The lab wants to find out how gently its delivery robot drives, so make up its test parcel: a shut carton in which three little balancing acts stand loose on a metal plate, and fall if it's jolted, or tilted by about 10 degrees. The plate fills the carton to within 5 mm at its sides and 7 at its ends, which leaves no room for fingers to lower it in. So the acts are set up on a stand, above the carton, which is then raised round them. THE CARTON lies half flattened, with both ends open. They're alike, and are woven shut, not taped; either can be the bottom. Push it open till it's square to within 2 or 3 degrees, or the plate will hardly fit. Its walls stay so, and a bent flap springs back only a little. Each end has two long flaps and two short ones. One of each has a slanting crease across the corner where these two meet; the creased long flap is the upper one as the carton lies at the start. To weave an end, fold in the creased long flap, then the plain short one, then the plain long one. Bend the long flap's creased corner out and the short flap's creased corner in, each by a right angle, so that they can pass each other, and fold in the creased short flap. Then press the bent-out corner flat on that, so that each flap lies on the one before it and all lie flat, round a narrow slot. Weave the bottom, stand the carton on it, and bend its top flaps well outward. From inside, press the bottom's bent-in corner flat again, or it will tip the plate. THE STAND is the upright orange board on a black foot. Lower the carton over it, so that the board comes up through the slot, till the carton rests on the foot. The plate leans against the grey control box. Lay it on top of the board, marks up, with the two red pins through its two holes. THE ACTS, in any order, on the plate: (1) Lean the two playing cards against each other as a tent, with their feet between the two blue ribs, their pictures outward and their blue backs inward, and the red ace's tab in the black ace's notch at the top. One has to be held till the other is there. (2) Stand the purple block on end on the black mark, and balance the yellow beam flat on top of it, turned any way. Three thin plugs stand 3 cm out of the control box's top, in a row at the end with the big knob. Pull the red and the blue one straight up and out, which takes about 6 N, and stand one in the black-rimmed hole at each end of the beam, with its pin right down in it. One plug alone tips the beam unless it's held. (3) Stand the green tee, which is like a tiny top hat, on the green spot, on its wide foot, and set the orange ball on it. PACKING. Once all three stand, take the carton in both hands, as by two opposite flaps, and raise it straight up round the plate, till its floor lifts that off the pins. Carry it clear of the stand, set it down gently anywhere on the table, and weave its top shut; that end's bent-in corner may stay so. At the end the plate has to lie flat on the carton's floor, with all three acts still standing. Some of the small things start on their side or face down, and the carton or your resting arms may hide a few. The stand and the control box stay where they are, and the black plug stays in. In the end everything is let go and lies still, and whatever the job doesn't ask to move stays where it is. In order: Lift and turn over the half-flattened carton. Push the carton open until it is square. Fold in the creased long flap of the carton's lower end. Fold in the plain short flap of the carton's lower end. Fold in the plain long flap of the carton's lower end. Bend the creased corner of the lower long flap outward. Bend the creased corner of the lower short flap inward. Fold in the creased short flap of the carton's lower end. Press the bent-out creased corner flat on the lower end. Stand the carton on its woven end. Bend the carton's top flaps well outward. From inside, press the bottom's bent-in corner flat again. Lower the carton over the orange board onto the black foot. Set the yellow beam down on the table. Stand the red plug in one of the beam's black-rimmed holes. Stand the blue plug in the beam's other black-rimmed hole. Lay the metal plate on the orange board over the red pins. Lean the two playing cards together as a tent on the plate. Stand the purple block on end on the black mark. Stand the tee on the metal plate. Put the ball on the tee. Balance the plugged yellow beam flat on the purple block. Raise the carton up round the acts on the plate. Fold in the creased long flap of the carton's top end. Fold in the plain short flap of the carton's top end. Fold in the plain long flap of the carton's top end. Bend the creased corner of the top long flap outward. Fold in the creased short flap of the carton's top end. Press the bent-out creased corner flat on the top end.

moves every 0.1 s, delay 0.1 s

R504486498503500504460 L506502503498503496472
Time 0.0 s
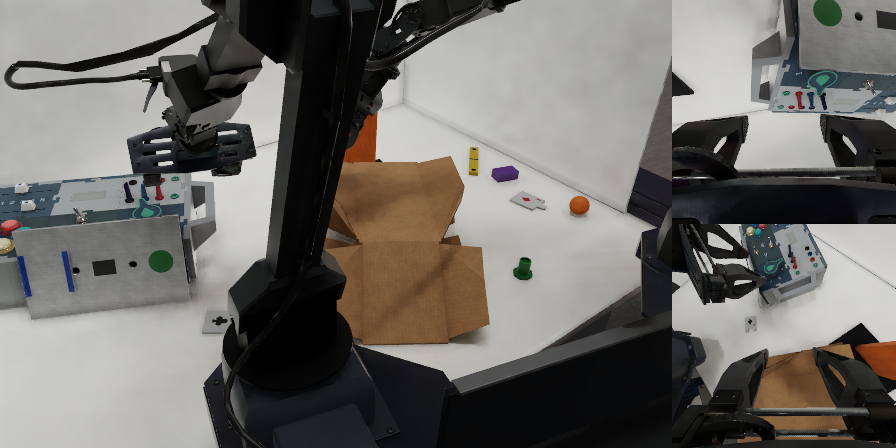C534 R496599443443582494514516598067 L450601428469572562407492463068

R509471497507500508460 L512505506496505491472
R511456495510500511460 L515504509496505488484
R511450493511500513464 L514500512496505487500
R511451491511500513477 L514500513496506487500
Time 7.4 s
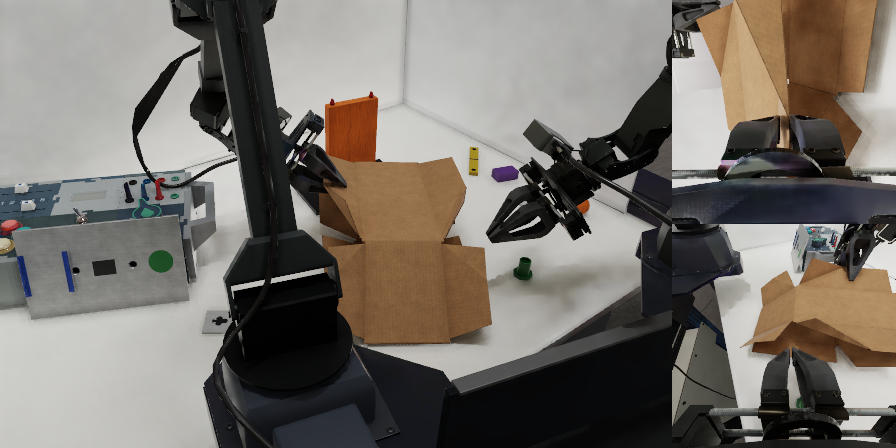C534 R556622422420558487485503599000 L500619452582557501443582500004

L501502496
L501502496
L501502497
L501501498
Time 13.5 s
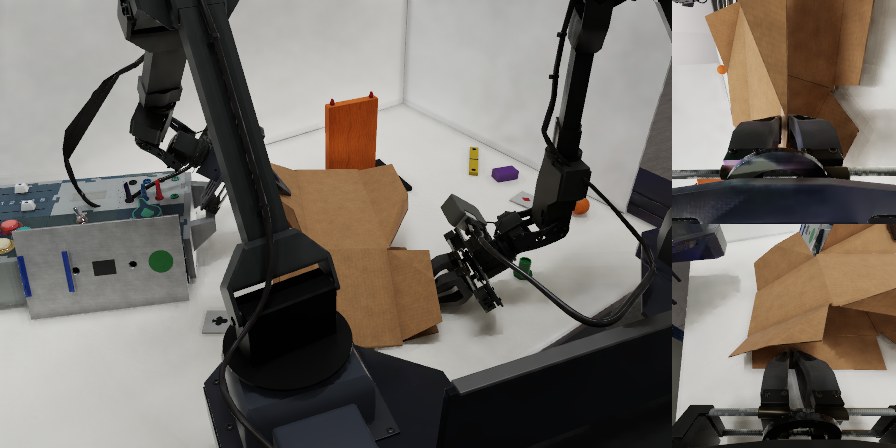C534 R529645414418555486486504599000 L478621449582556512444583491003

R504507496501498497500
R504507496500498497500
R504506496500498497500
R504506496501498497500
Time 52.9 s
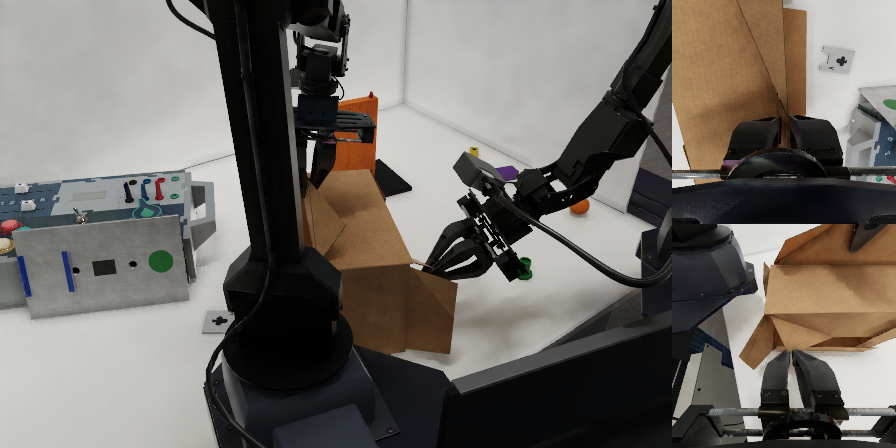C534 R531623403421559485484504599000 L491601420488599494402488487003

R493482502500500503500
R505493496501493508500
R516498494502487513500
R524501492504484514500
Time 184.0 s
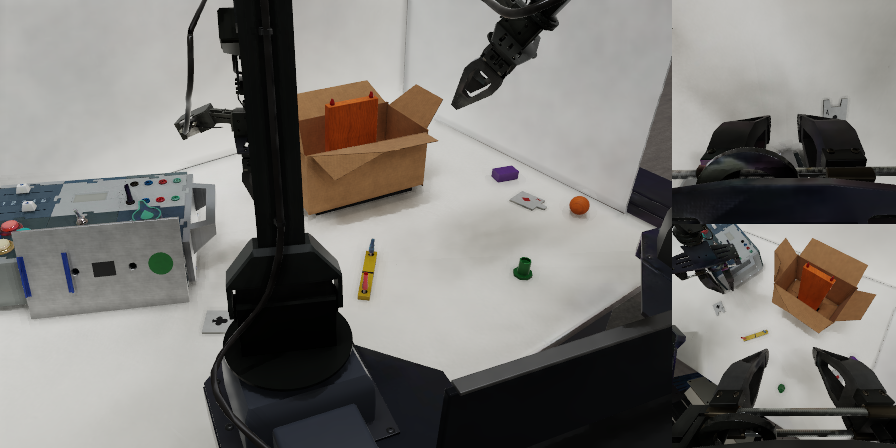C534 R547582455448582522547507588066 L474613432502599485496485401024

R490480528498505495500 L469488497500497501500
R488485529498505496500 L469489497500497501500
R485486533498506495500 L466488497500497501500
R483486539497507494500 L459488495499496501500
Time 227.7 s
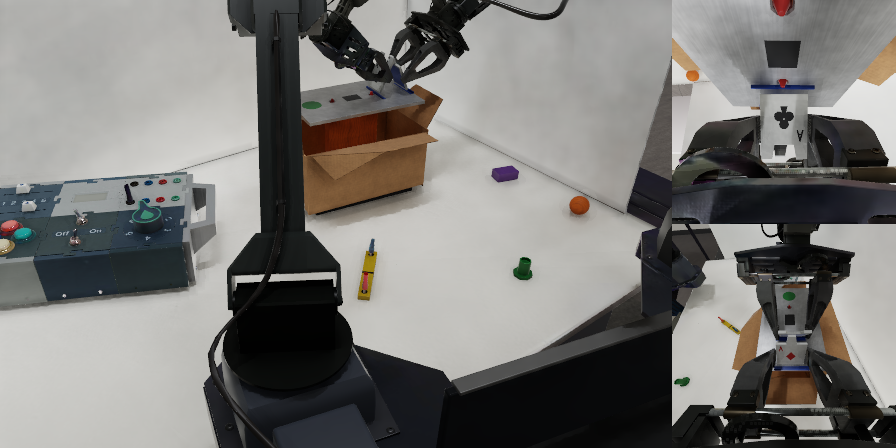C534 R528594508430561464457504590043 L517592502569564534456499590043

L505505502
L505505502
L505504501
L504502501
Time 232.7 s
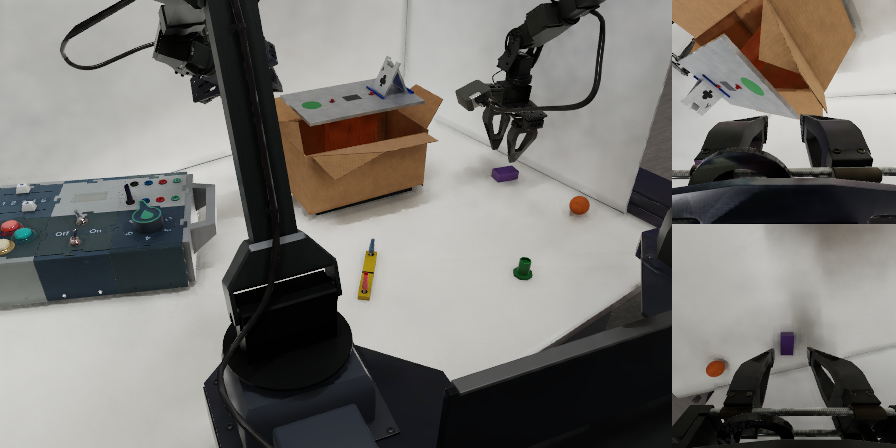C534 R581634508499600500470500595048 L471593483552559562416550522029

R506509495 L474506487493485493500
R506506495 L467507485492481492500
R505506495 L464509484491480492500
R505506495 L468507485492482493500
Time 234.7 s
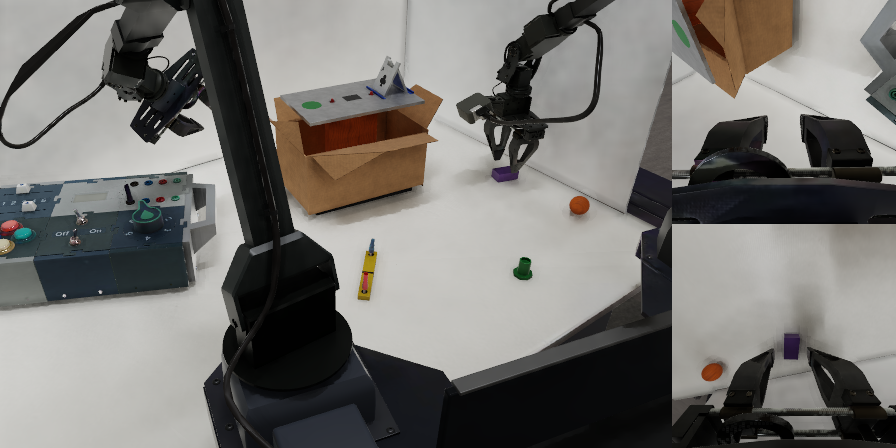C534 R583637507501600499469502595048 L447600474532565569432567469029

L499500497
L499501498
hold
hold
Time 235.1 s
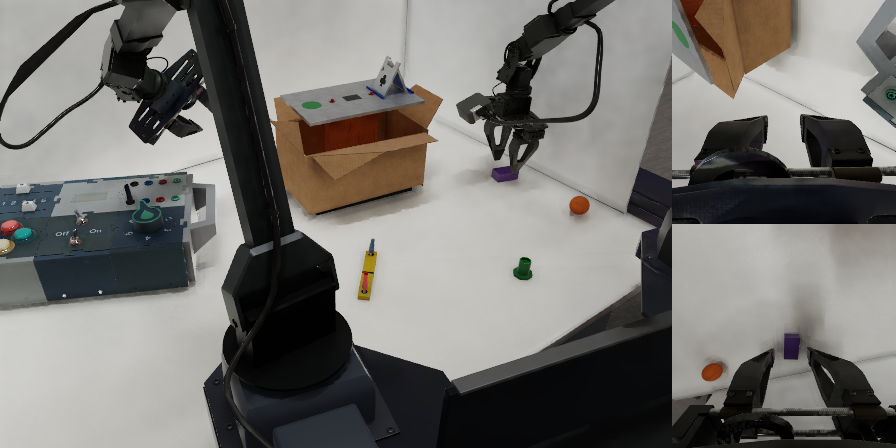C534 R583637507501600499469502595048 L446600473532565569432566468029

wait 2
R499505501
R498510501501501498500
R498512500
R497508500
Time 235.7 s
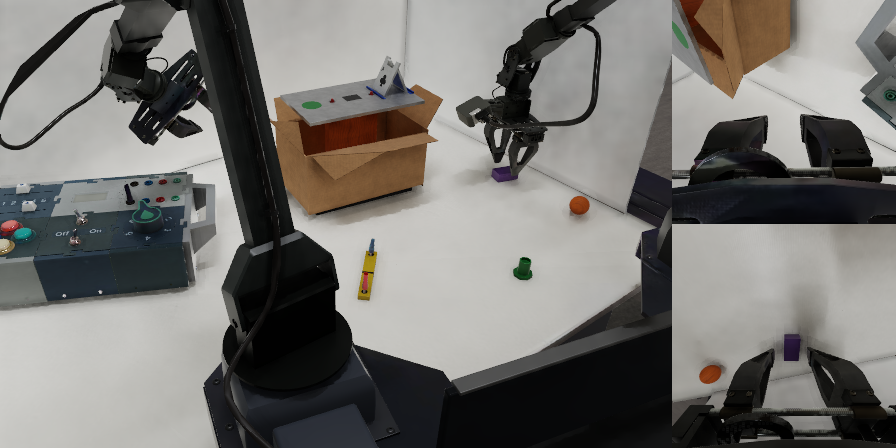C534 R583640507503600499471502596048 L446600473532565569432566468029

R496507500501500499500
R496507500
R496508500501500498500
R496508499
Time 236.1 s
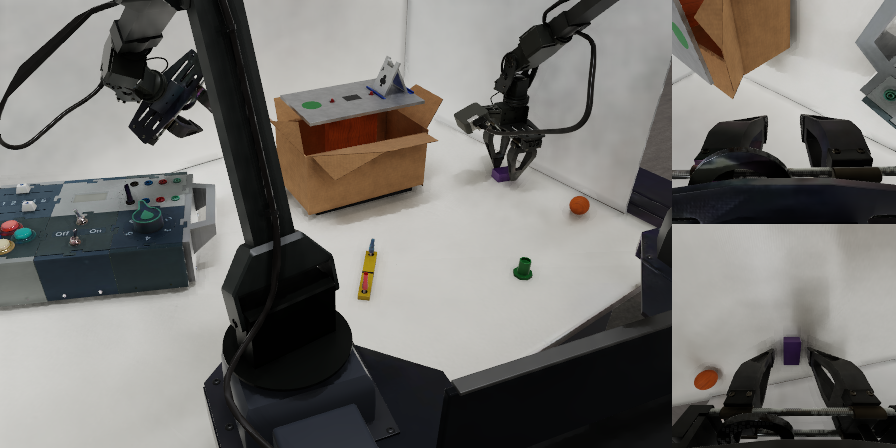C534 R583642507504600499471502596048 L446600473532565569432566468029

R495508500501500498500
R496505501
R496502502
R496499502
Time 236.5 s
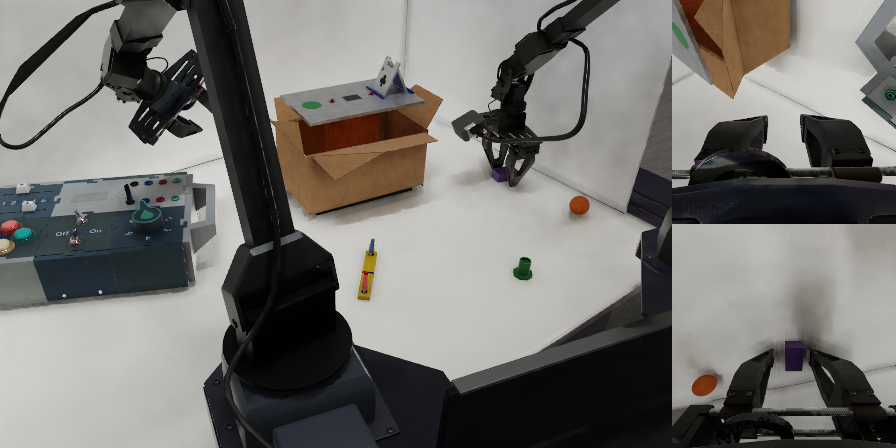C534 R583645507506600499472502596048 L446600473532565569432566468029

R495498503
R495498502501499500468
R495498503502499500468
R496498502501499501480
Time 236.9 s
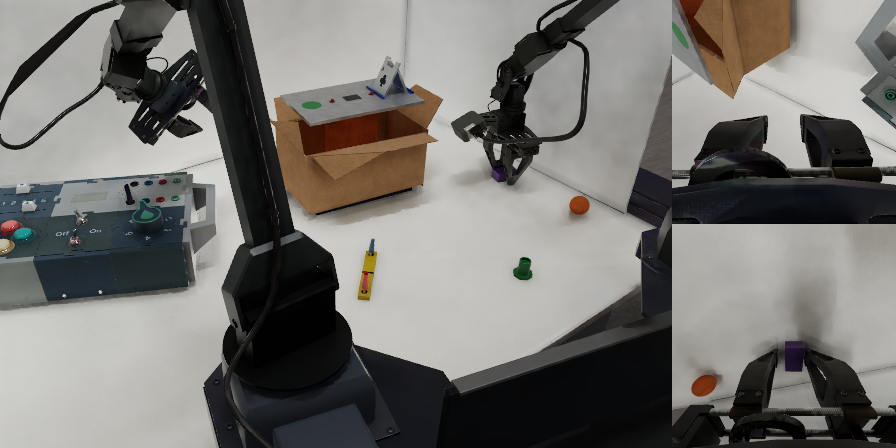C534 R583645507506600500472502596030 L446600473532565569432566468029

R497499502501500501491
R499499502501500500491
R500499502501500500491
hold
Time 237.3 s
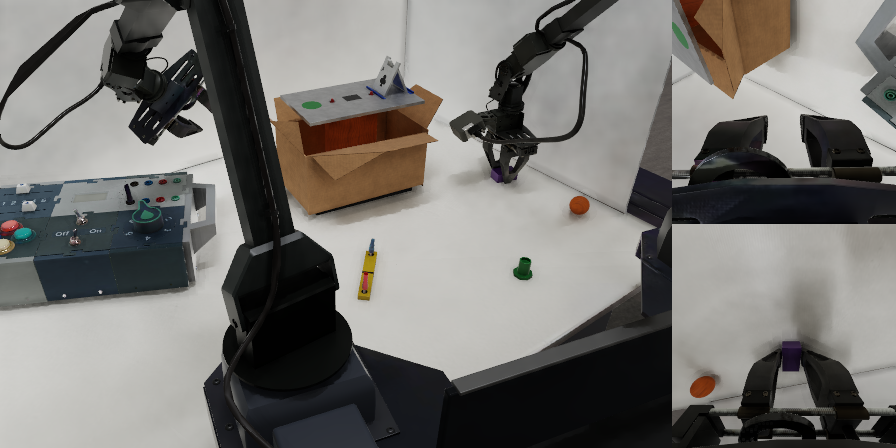C534 R582645507506600500471501596025 L446600473532565569432566468029

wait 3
R504487495
R507474490500501501490
R510464476503504506490
R512462464504508511490
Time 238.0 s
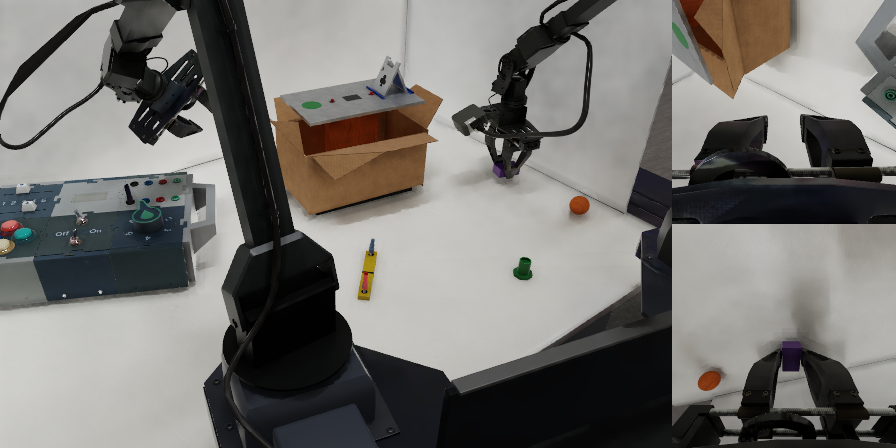C534 R583640505505600501472500596025 L446600473532565569432566468029

R511465458506511515490
R511468457506513516490
R506472460507513517490
R503474463506513517490
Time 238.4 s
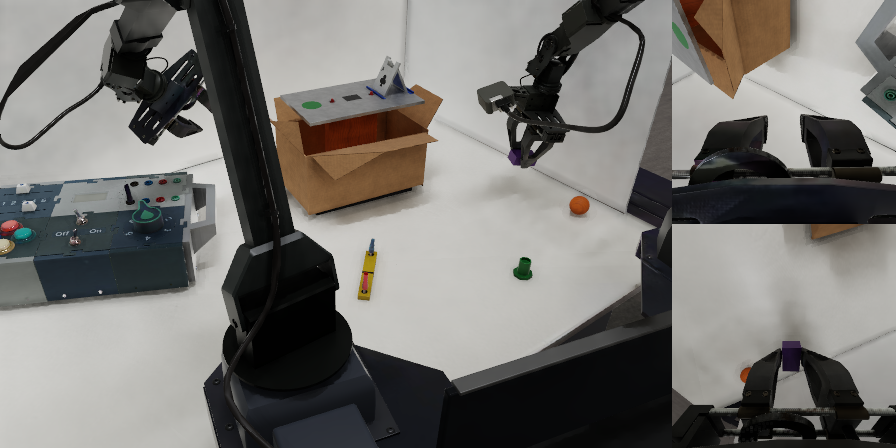C534 R585627491487599510485488598025 L446600473532565569432566468029

R498476467506513517490
R496478469506513517490
R493479473506513516490
R490480476505514517490
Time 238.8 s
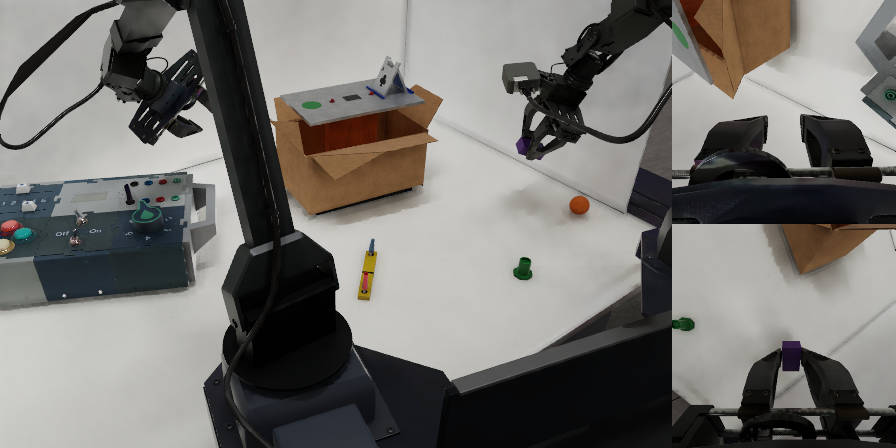C534 R583617481469592522503478597025 L446600473532565569432566468029

R485482478505513517490
R483483480505512516490
R481484483505512516490
R479485485505512516490
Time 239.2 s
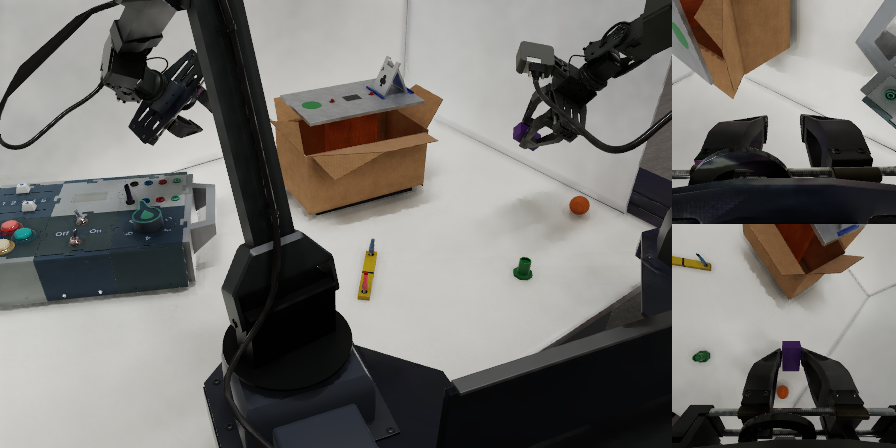C534 R578608474454581536523472593025 L446600473532565569432566468029

R478486489505513517490
R476487492504513516490
R474487495503515514490
R484495497501511508490
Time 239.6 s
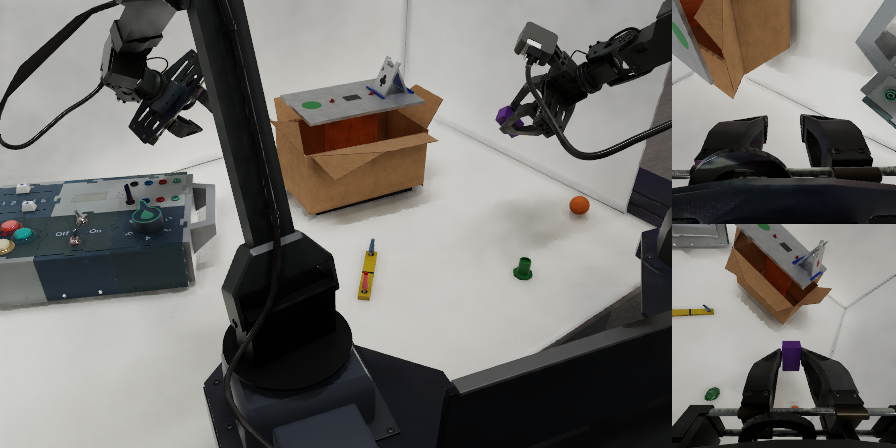C534 R568600471444566550542471586025 L446600473532565569432566468029

R494503497499505502490
R502507500498503499490
R504508500498502499490
R504509500
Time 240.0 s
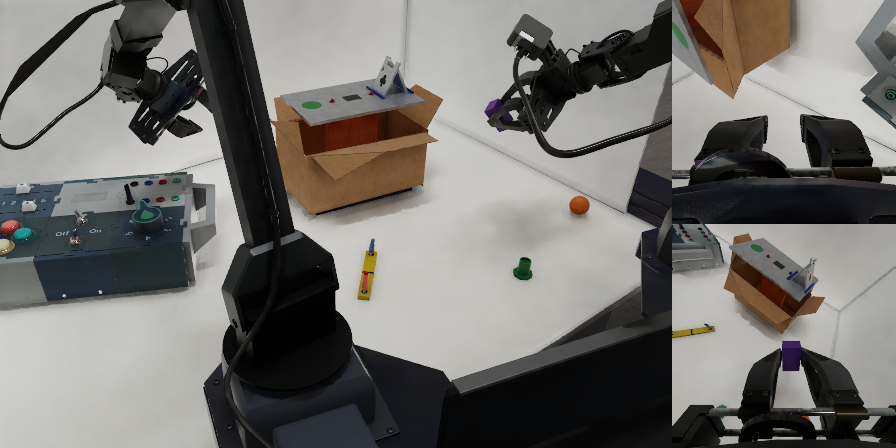C534 R565598470443562554549472583025 L446600473532565569432566468029

R503509500
R503508500
R503505500
R501503500
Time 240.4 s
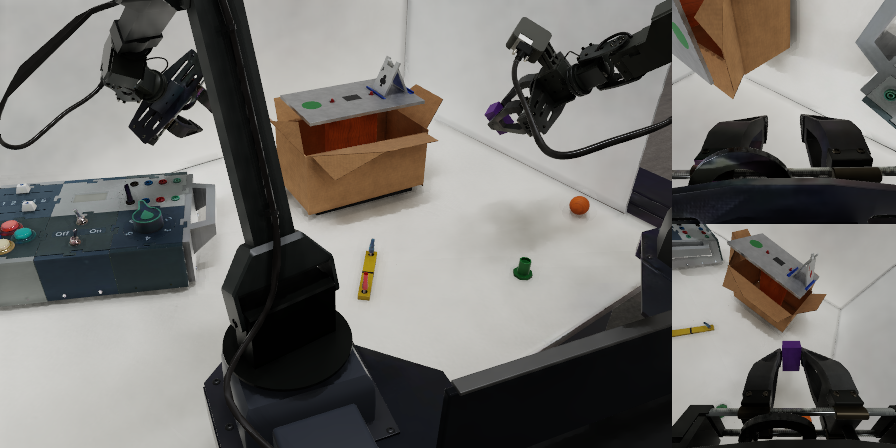C534 R565599470444563554549473583025 L446600473532565569432566468029

R501502500
hold
hold
hold
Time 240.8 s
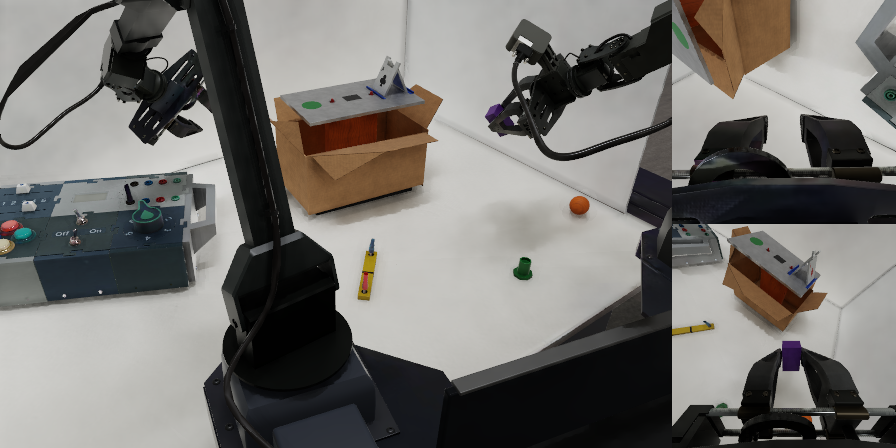C534 R565600470445564554549473583025 L446600473532565569432566468029

R486497502501502503490
R471493504503505506490
R458487505506504508490
R463486504507502507490
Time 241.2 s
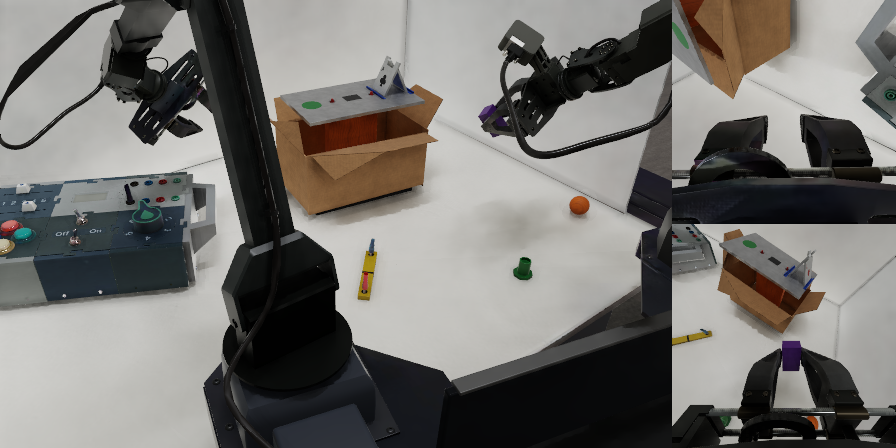C534 R561600471446562557555475580025 L446600473532565569432566468029

R464485506507503507490
R460484509507505509490
R455482509507506510490
R465484507506504508490
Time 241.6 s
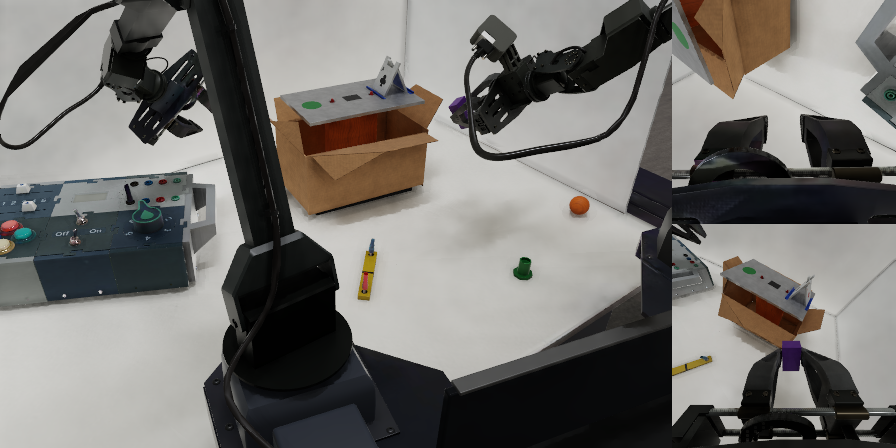C534 R549597473445554564562475574025 L446600473532565569432566468029

R465484508506505510490
R462483512506507512490
R459482512507507512490
R459480514508507514490
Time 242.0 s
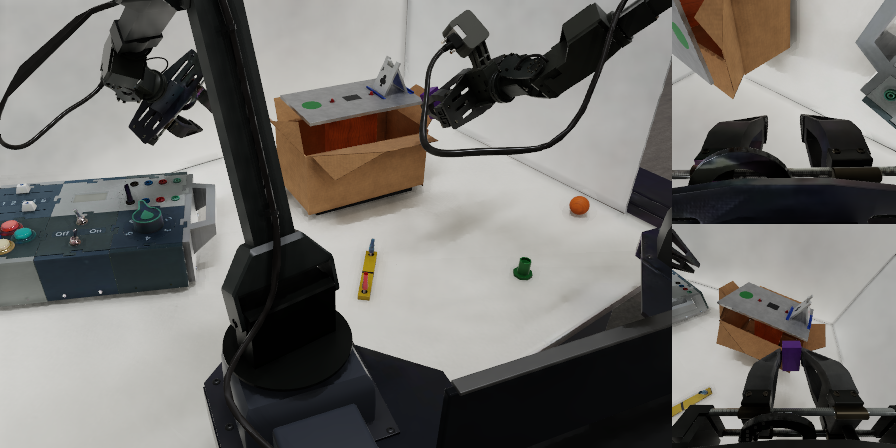C534 R538595477446544572571478567025 L446600473532565569432566468029

R459479516508508515490
R465480513508506513490
R466480514508507514490
R463479517508508517490
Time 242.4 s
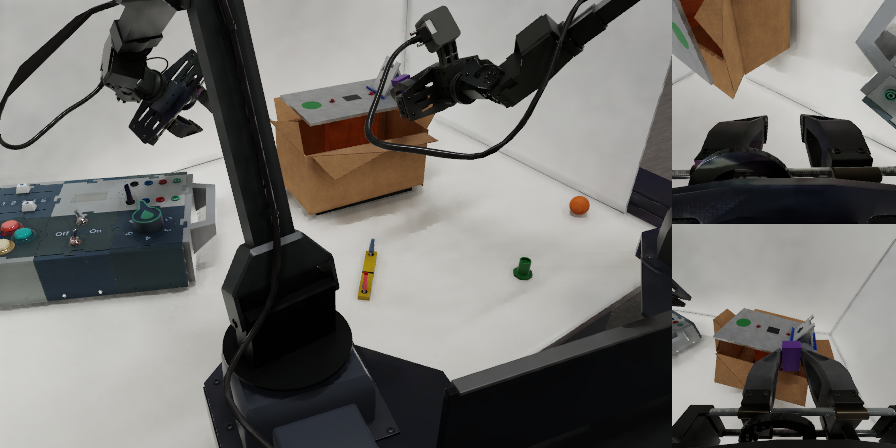C534 R527592483449531580581485557025 L446600473532565569432566468029

R470481512507506514490
R470481513508505514490
R469481514508505515490
R472482513508504514490
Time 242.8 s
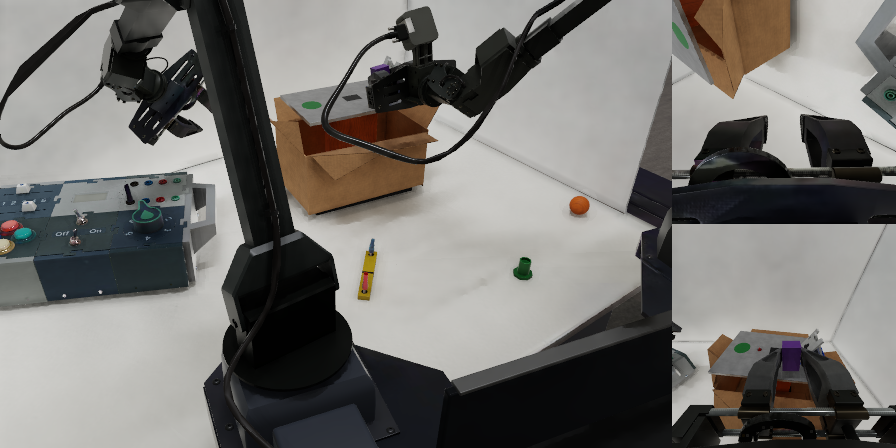C534 R518590489454518587588495548025 L446600473532565569432566468029

R478487511506503510490
R482490511504501508490
R486492510503500506490
R490489508503500505490
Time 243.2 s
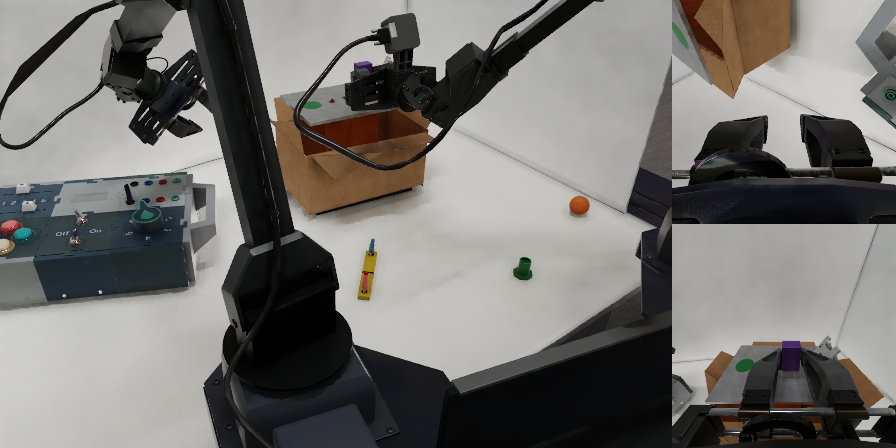C534 R511591493456510589590501544025 L446600473532565569432566468029

R493490508503501504490
R494490506503500503490
R493491505503499503490
R494490506503499503490
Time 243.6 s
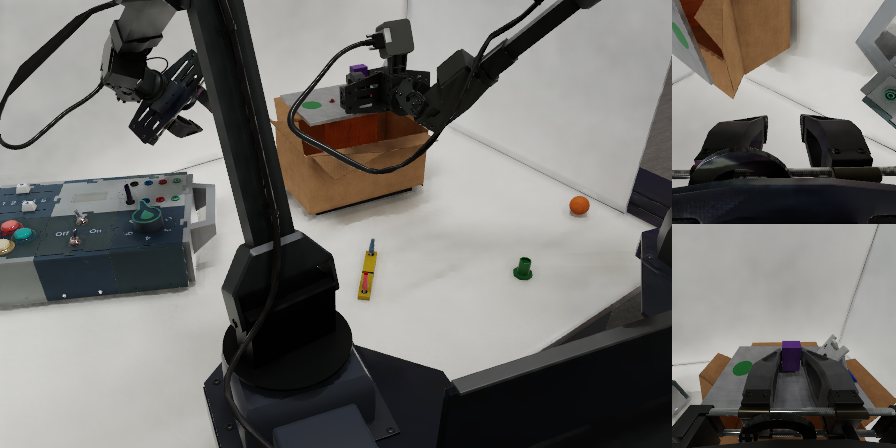C534 R510593496456509590590502544025 L446600473532565569432566468029

R494491506502500503490
R494490505502500503490
R495488503502499503490
R496486502502499503490
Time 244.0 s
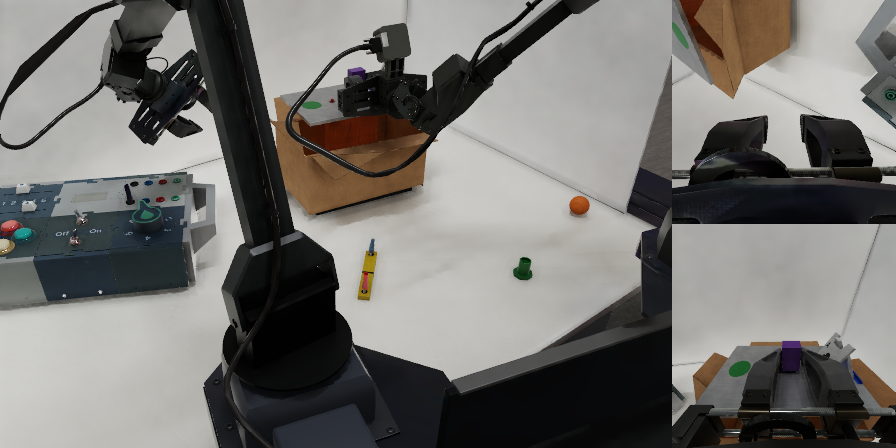C534 R509595498457509590590502543025 L446600473532565569432566468029

R496485501502499503490
R496485500502499503490
R496485500502499503490
R495485500502499502490
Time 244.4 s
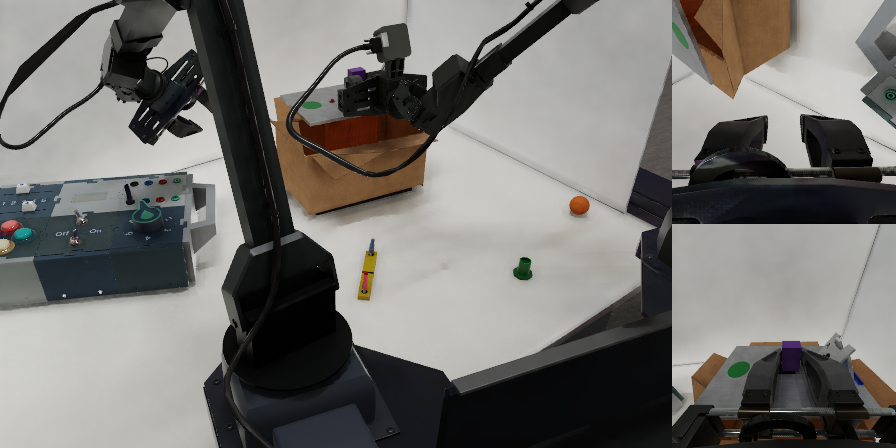C534 R509595498456509590590502544025 L446600473532565569432566468029

R497486500
R498488500
R499491500
R499493500
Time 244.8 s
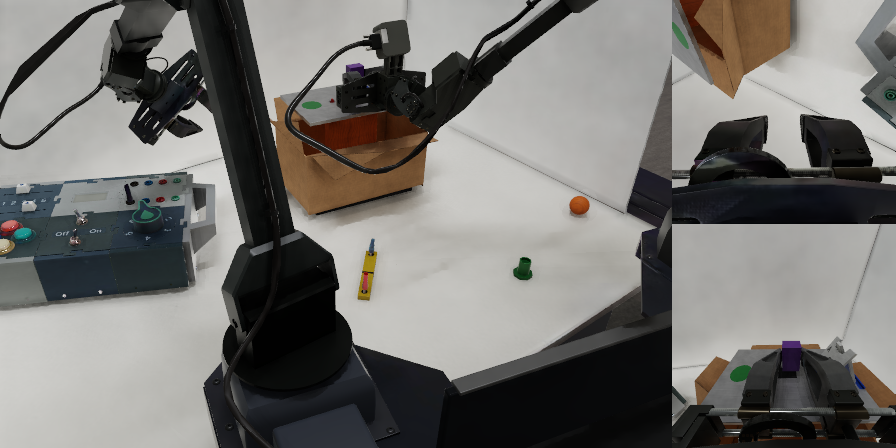C534 R508593498456507589590503544025 L446600473532565569432566468029

R499496500
hold
hold
hold
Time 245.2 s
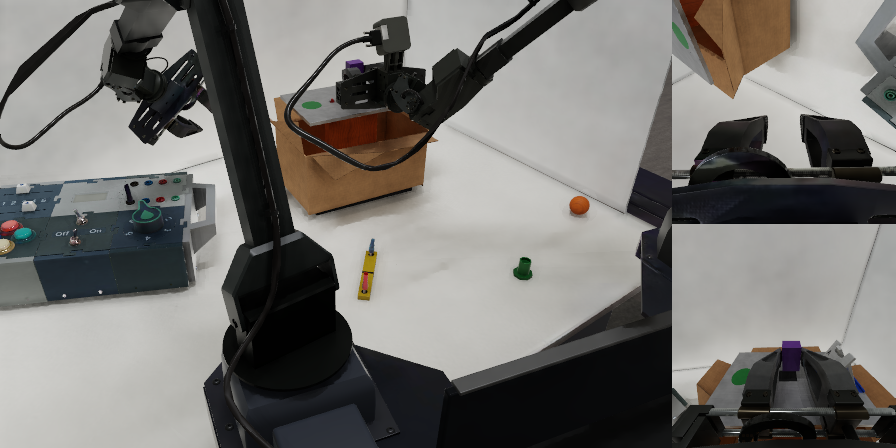C534 R508592498456506589590503544025 L446600473532565569432566468029

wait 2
R499503498
R498505497
R498507497
R497509497
R497514495500500500490
R496515495
R496513494
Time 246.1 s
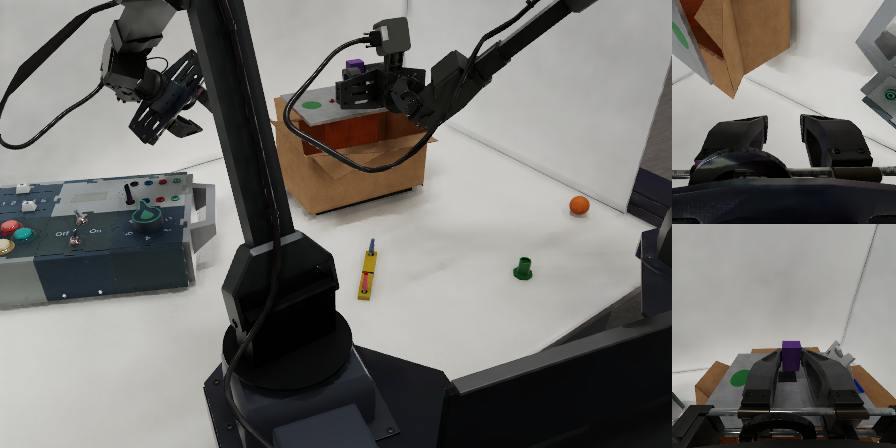C534 R508592498457505590590503543025 L446600473532565569432566468029

R496510495
R497509496
R497510496
R497510496
R498506496
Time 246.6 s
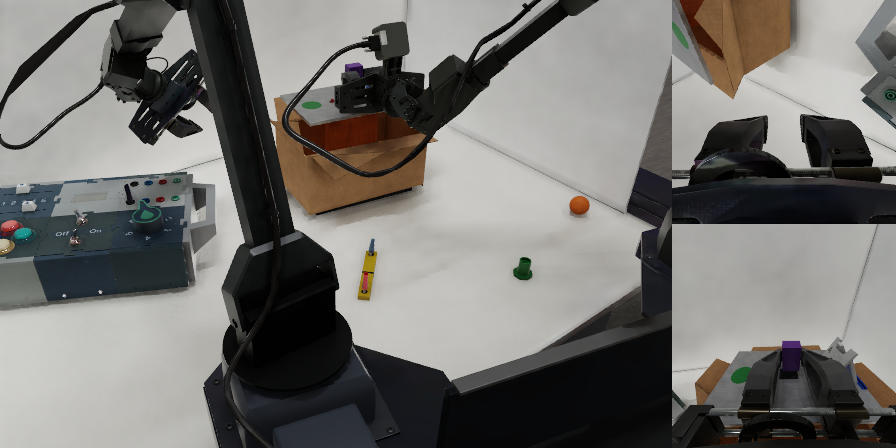C534 R508593498457505590590503543025 L446600473532565569432566468029

R499504498
R499503498
hold
hold
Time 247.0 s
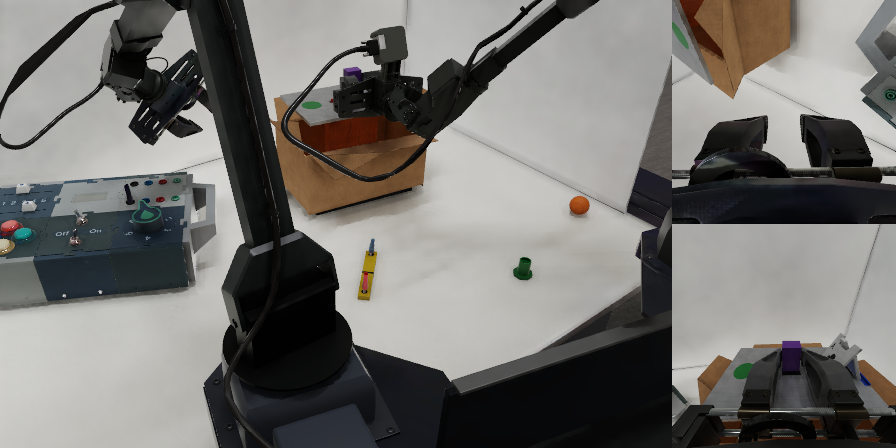C534 R507595497456506590590503544025 L446600473532565569432566468029

hold
R501502501
R501503502
R501504501
R501504502
R501503502
